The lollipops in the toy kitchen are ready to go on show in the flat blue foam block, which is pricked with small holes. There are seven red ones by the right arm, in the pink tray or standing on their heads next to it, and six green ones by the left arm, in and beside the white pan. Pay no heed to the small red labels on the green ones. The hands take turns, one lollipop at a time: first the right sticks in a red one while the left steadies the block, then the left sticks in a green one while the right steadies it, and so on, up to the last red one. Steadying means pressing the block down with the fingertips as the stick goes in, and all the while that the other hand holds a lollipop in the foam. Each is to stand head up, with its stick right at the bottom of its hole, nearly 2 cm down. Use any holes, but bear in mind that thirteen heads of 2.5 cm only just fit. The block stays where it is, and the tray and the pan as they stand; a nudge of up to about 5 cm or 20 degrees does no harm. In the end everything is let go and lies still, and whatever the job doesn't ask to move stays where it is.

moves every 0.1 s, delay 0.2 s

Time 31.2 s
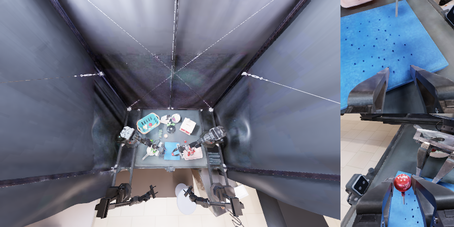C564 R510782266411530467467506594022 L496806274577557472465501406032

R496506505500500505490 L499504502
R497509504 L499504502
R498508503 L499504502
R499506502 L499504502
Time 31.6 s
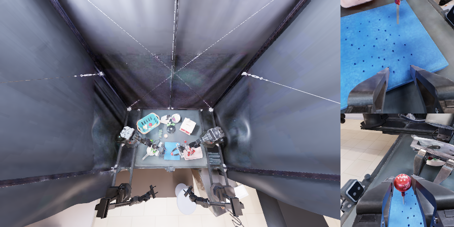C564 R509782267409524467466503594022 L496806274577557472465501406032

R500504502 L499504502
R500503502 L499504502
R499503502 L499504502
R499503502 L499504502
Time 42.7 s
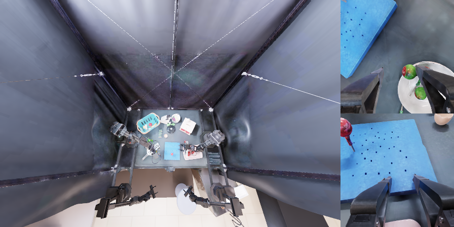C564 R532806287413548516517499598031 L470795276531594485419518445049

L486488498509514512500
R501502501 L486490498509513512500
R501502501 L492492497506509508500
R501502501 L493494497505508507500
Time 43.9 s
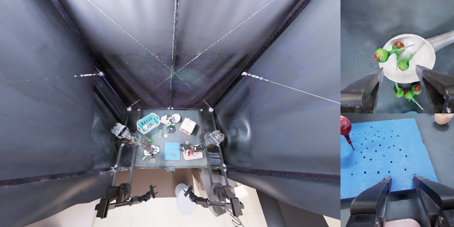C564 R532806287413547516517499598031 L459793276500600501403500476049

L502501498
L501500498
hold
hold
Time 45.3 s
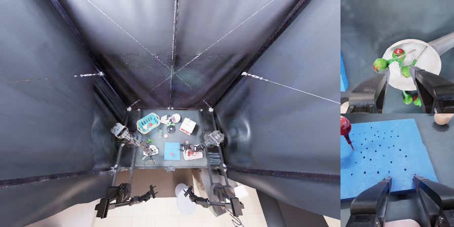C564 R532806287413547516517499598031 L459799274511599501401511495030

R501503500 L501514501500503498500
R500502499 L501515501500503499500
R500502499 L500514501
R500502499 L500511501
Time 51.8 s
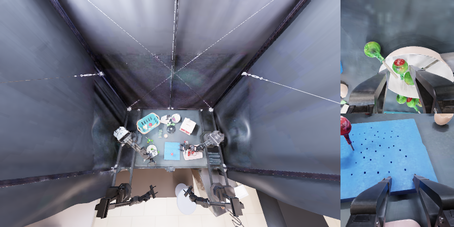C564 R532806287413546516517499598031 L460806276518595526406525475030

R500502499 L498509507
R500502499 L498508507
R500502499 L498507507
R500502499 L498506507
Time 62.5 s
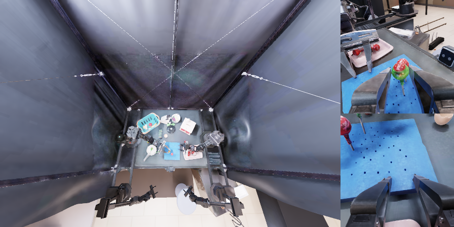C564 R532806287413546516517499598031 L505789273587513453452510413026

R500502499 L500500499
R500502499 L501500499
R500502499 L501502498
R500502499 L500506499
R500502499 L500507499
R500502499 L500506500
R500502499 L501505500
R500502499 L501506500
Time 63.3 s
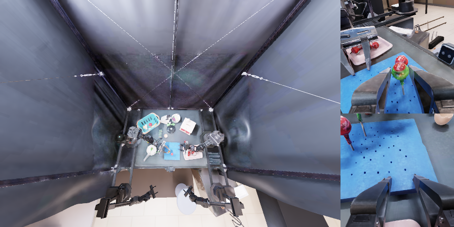C564 R532806287413546516517499598031 L505791273587514453452510413026

R500502499 L501506500
R500502499 L500500500
R500502499 L500500500500500500490
R500502499
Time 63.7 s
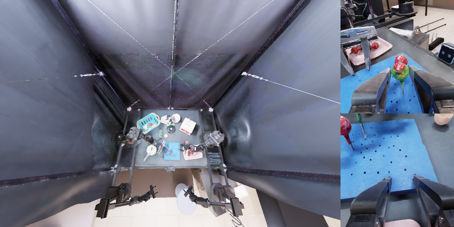C564 R532806287413546516517499598031 L505791273587512453452510413026

R500502499
R500502499
R500502499 L500500500
R500502499 L500498500501501502490
R500502499 L500497500
R500502499 L500495500
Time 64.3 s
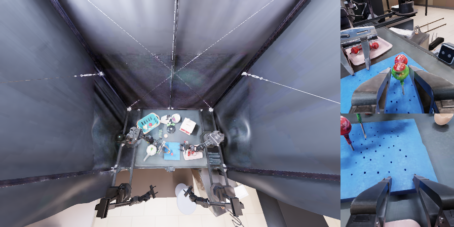C564 R532806287413546516517499598031 L505791273587512453451510413026

R500502499 L501495501
R500502499 L502495501
R500502499 L502495501
R500502499 L502495501
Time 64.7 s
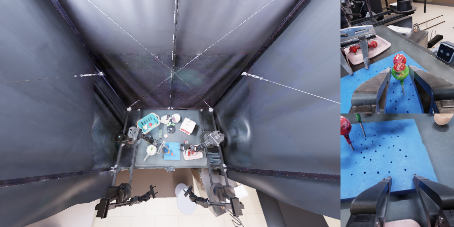C564 R532806287413546516517499598031 L505791273587515452450510414026

R500502499 L502494501
R500502499 L502494501
R500502499 L502494501
R500502499 L502495501
R500502499 L502495501
R500502499 L502494501
R500502499 L502494501
R500502499 L502495501
R500502499 L502495501
R500502499 L502495501
R500502499 L502495501
R500502499 L502495501
R500502499 L502495501
R500502499 L502495501
R500502499 L502496501
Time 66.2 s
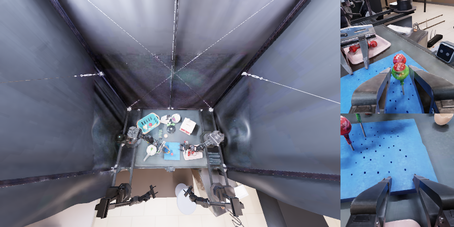C564 R532806287413546516517499598031 L505791273586515452450510414026

R500502499 L502497502
R500502499 L501498502
R500502499 L501498501
R500502499
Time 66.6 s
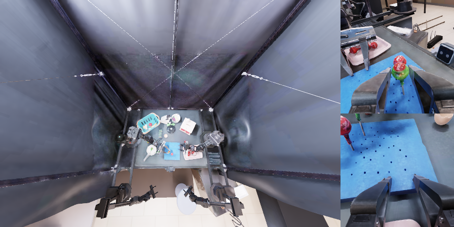C564 R532806287413546516517499598031 L505790273587514452451510414026

R500502499
R500502499
R500502499 L502500500
R500502499 L504501500
R500502499 L504501500
R500502499 L502502501
R500502499 L501504501
R500502499 L501504501
R500502499 L500504500
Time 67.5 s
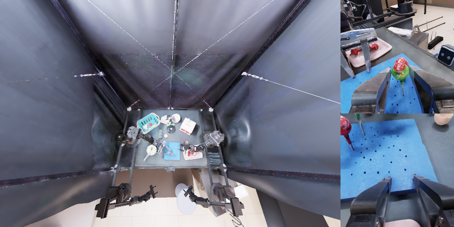C564 R532806287413546516517499598031 L506789273587513452451510414026

R500502499 L501504500
R500502499 L501504500
R500502499 L501503500
R500502499 L501504500
R500502499 L501504500
R500502499 L500503500
R500502499 L500502500
R500502499
R500502499
R500502499
R500502499 L500502500
R500502499
R500502499
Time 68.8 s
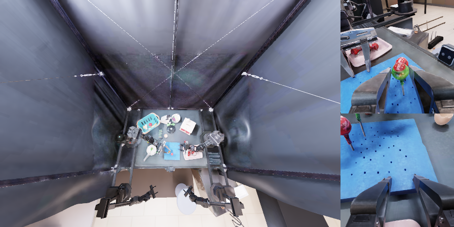C564 R532806287413546516517499598031 L506790273587514452451510414026

R500502499
R500502499
R500502499 L499500500
R500502499
R500502499 L499502500
R500502499 L499504500
R500502499 L499506500
R500502499 L499506500
R500502499 L499507500
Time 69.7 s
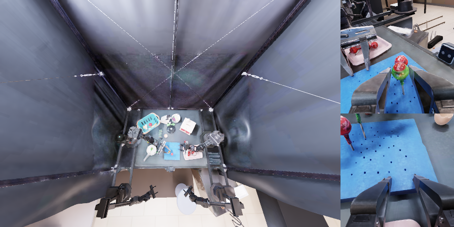C564 R532806287413546516517499598031 L506791273587514452451509414026

R500502499 L499509500
R500502499 L498509500
R500502499 L498509500
R500502499 L498508500
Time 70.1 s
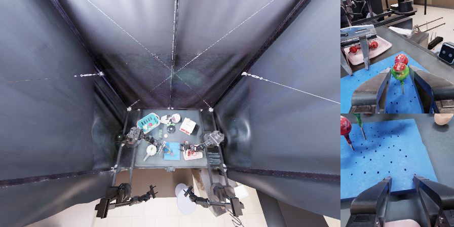C564 R531806287413546516517499598031 L506793273587513452451509413026

R500502499 L498508500
R500502499 L498508500
R500502499 L498507499
R500502499 L498507499
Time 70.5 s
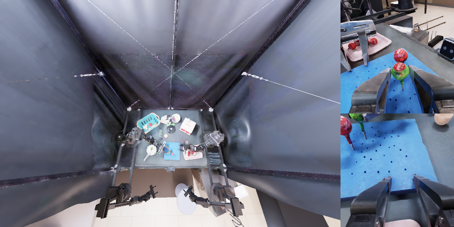C564 R531806287413546516517499598031 L506795273587514452451509413026

R500502499 L498509499
R500502499 L500500500500500500490
R500502499
R500502499
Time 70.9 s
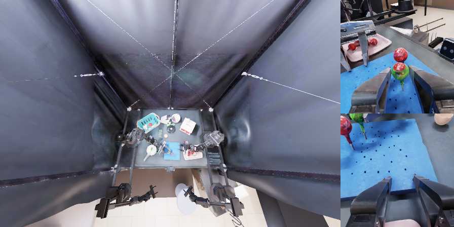C564 R531806287413546516517499598031 L506795273587512452451509413026

R500502499
R500502499 L500500500500500500514
R500502499 L500500500500500500506
R500502499
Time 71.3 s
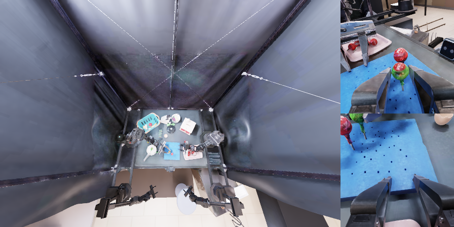C564 R531806287413546516517499598031 L506796273587512452451509413028

R500502499
R500502499
R500502499
R500502499
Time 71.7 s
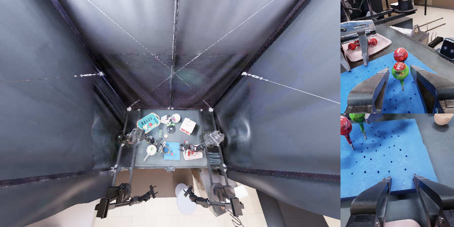C564 R531806287413546516517499598031 L506796273587512452451509413032

R500502499 L495500503
R500502499 L490499506
R502497499 L486500510501500504500
R504491499 L484499512501500508500
R507484497497499498500 L484500513502500514500
R509477494493498498500 L484503514504500517500
R509477490486496497519 L486505514506500518500
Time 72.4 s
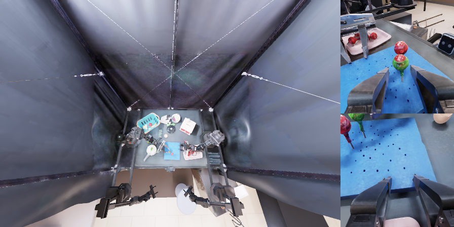C564 R533806288415549516518499598031 L502797276585521452450504413032

R509482488482495495519 L487506513507499519500
R510486489480495493511 L488508513509498518500
R510487490480495492500 L489510512511498517500
R510488489480495490500 L493510510511498512500
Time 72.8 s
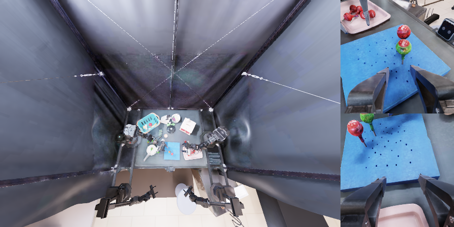C564 R538801283418558501514517598049 L497800280578544455451498413032

R511489489482495489500 L497509508509498509500
R512489488484495487500 L499507502505499504500
R512489487485494485500 L501505498
R511486486488495484500 L501504496
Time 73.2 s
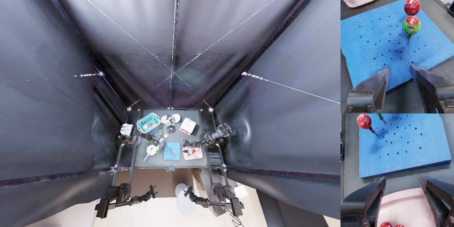C564 R543800279429569483514537592049 L495805284572559463455500411032

R510485485490494483500 L501505496
R509484486496493482500 L501503496
R509484487500492482500 L500503496
R508485489504492482500 L500503497
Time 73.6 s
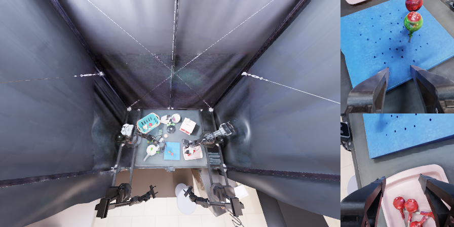C564 R550798274450581469520546587049 L496806284573558464455501411032

R508486489506493482500 L499503497
R507487489509493482500 L498503497
R508488488511492483500 L498503497
R508490488514492484500 L498503497
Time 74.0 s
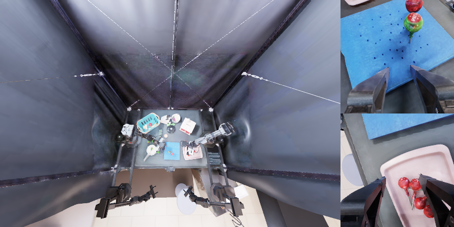C564 R555795271475592471524535591049 L496806284573558463455501411032

R507490488515493486500 L498503497
R502491491510494492500 L498503498
R501492492509495494500 L498503498
R500492493510496495500 L498503498
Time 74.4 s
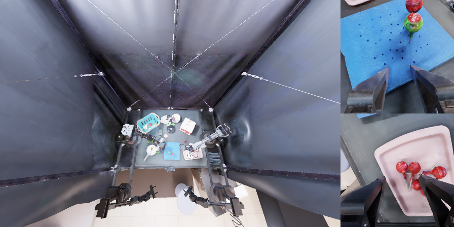C564 R560794268495599486522515596049 L496806284573558464455501411032

R500492493508496497500 L498503497
R499495493506497498500 L498503497
R497498494506498499500 L498502498
R496501494504498500500 L498502498
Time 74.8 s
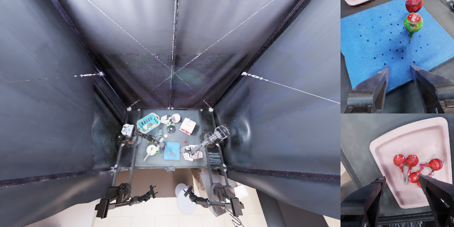C564 R562794267503600497520503598049 L496806284573558464455501411032

R496502494 L499502498
R495500495 L499502498
R494498496 L499502498
R495497497 L499502498
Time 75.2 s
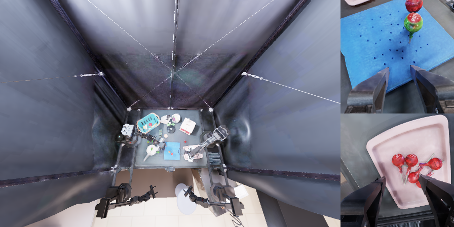C564 R562796267504600501519498598049 L496806284573558464455501411032

R496496497 L499502498
R496496497 L499502498
R496496497 L499502498
R496496497 L499502498
R496496497 L498503498
R496496497 L498503498
R496496497 L498503498
R496496497 L498503498
R496496497 L498503498
R496496497 L498503498
R496496497 L498503498
R496496497 L498503498
R497497497 L498503498
R497496498 L498503498
R498497498 L498503498
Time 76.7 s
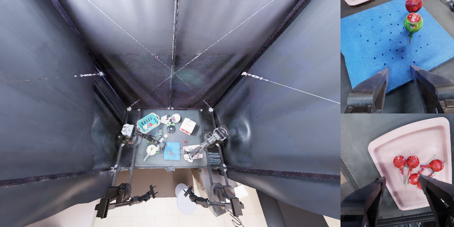C564 R562796266504600501519498598049 L496806284573558463455501411032

R498497499 L498503498
R498497499 L498503498
R498497499 L498503498
R498497499 L498503498
R498497499 L498503498
R498497499 L498503498
R498498499 L498503498
R499498499 L498503498
L498503498
L498503498
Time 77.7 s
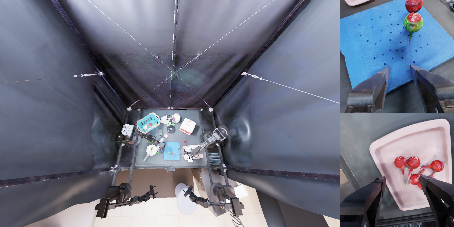C564 R561795266503600501518499598049 L496806284573558463455501411032

R501501504497501499480 L498503498
R502503509494502498480 L498503498
R503511517491505497488 L498503498
R504518523489508496500 L498503498
R504515518492507497500 L498503498
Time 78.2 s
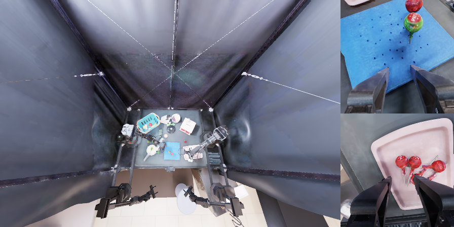C564 R561796267505600495519505598030 L496806284573558463455501411032

R504516511494506498500 L498503498
R505518505496503498500 L498503498
R505519504497503498500 L498503498
R505519505498503498500 L498503498
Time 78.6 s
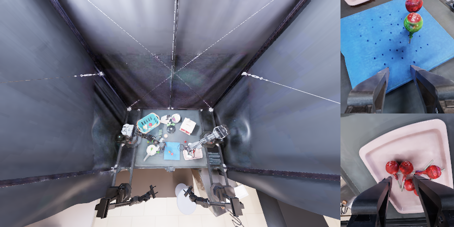C564 R562801271506599486524513596030 L496806284573558463455501411032

R505516505499502498500 L498503498
R504514504 L498503498
R504514503 L498503498
R505515503 L498503498
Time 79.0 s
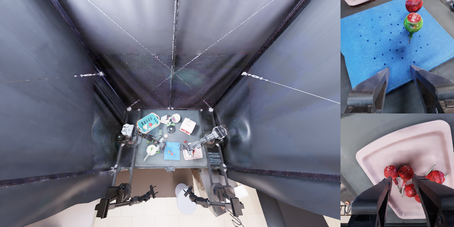C564 R562805271505598483526515595030 L496806284573558463455501411032

R505514503 L498503498
R506513503 L498503498
R507513503 L498503498
R508513503501501497500 L498503498
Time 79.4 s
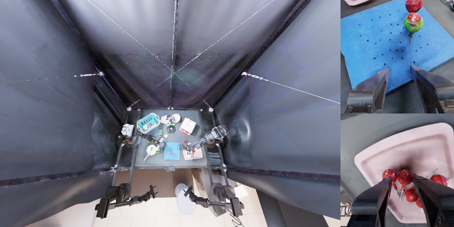C564 R561807271504598483526515595029 L496806284573558463455501411032

R507509503501501497500 L498503498
R506507503 L498503498
R506506503 L498503498
R506506503 L498503498
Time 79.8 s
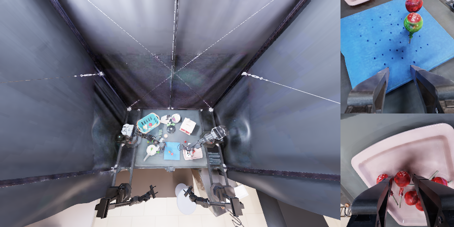C564 R562808271505598483527515595029 L496806284573558463455501411032

R506506503 L498503498
R506506503 L498503498
R506506503 L498503498
R506506503 L498503498
R504504502 L498503498
R502503502 L498503498
L498503498
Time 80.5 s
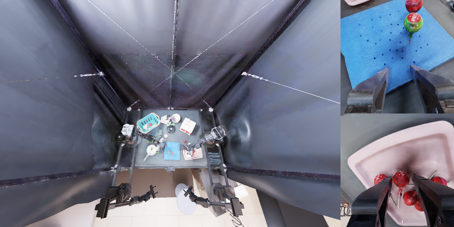C564 R563810272506598484527514595029 L496806284573558463455501411032

L498503498
L498503498
L498503498
L498503498
R500500500500500500479 L498503498
R500500500500500500479 L498503498
R500499500500500500485 L498503498
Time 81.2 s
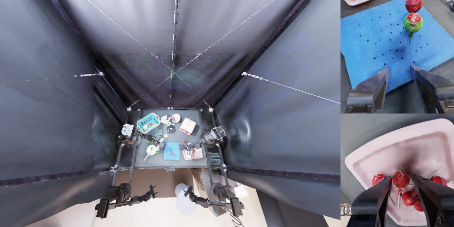C564 R563810272507598484527514595024 L496806284573558463455501411032

R500499500500500500485 L498503498
R499500500500500500485 L498503498
R499497500 L498503498
R500496501 L498503498
R499486503 L498503498
R498476504 L498503498
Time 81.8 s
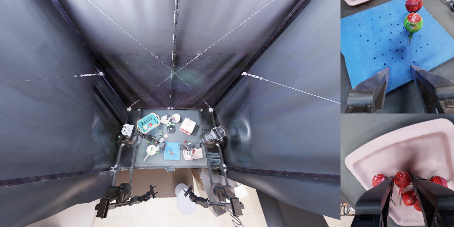C564 R563810272507598484527513595024 L496806284573558463455501411032

R489470503498499508490 L498503498
R482469501496498515490 L498503498
R477474500495496521490 L498503498
R477479500495495523490 L498503498
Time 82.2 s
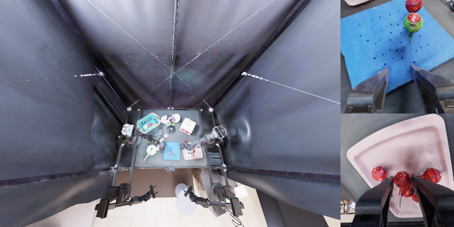C564 R562803273503598483526516595024 L496806284573558463455501411032

R477484500496495524490 L498503498
R477486499496495524490 L498503498
R476487499497495524490 L498503498
R475487499498495524490 L498503498
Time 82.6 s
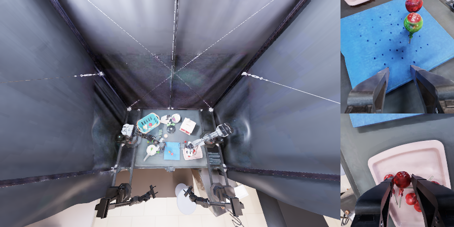C564 R554798273478595477514527595024 L496806284573558463455501411032

R474486499499495524490 L498503498
R474486498499495525490 L498503498
R474486497500494525490 L498503498
R474485498501495524490 L498503498
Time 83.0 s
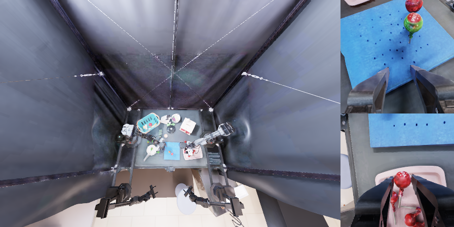C564 R546796273455585473500530595024 L496806284573558463455501411032

R474485497502495524490 L498503498
R474485497503495524490 L498503498
R474487496504495523490 L498503498
R475488495506495523490 L498503498
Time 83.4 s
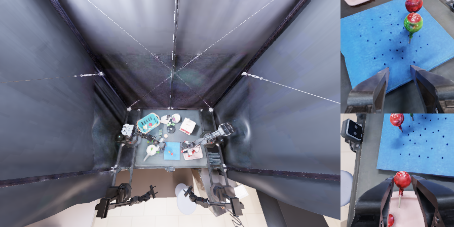C564 R537791273434570472488527596024 L496806284573558463455501411032

R474489495507496523490 L498503498
R475489495507497522490 L498503498
R475488495507497522490 L498503498
R477489496507498521490 L498503498
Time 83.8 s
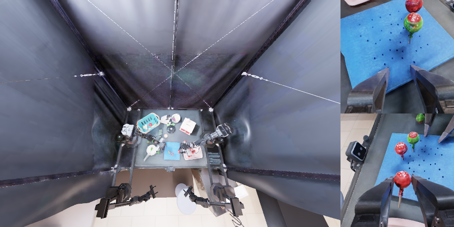C564 R528788273418551473477514596024 L496806284573558463455501411032

R484491496505498515490 L498503498
R487492495504498512490 L498503498
R487493495504498512490 L498503498
R486491495504499512490 L498503498
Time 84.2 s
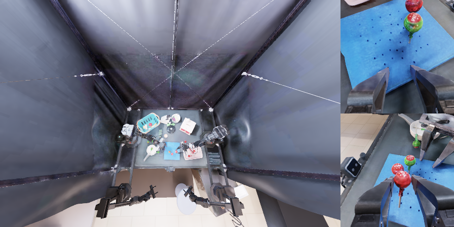C564 R521786273410536476474501597024 L496806284573558463455501411032

R489491495502499509490 L498503498
R490492495502499508490 L498503498
R490494494502499508490 L498503498
R491494494502499507490 L498503498
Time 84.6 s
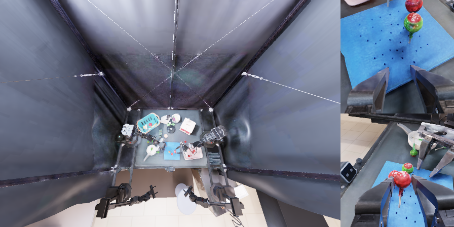C564 R518785273407529477474496597024 L496806284573558463455501411032

R494496494500499505490 L498503498
R496499494500499503490 L498503498
R497499494500499503490 L498503498
R498497494 L498503498
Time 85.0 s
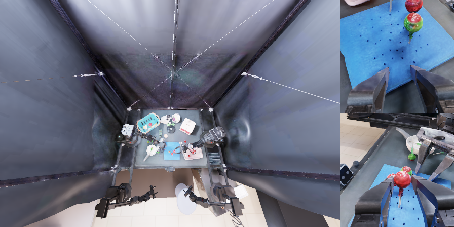C564 R517786273406526477475493596024 L496806284573558463455501411032

R498495494 L498503498
R498494494 L498503498
R498495494 L498503498
R498494494 L498503498
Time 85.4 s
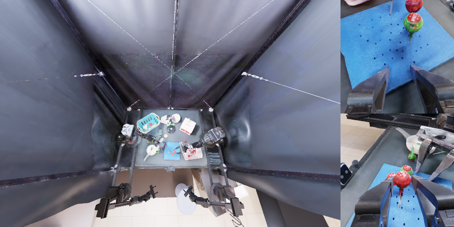C564 R516787273406525477475492596024 L496806284573558463455501411032

R498494494 L498503498
R498494494 L498503498
R498494494 L498503498
R498494494 L498503498
R498495496 L498503498
R498496498 L498503498
R499498499 L498503498
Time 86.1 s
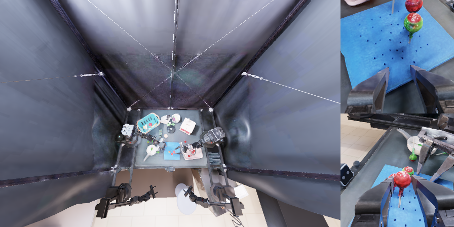C564 R516786272406524477474492596024 L496806284573558463455501411032

R500498499 L498503498
L498503498
L498503498
L498503498
L498503498
L498503498
L498503498
L498503498
R500500500499497503490 L498503498
R500502500498495505490 L498503498
R500507502498491508490 L498503498
R502512507498489510490 L498503498
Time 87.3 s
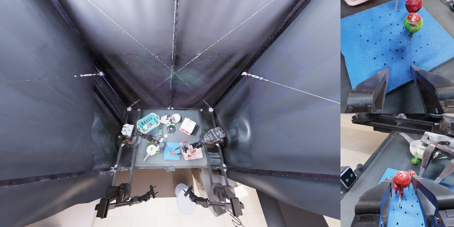C564 R516784270406519472470493595024 L496806284573558463455501411032

R503513508498490509490 L498503498
R503513506499492507490 L498503498
R503513504499496503490 L498503498
R503512503 L498503498
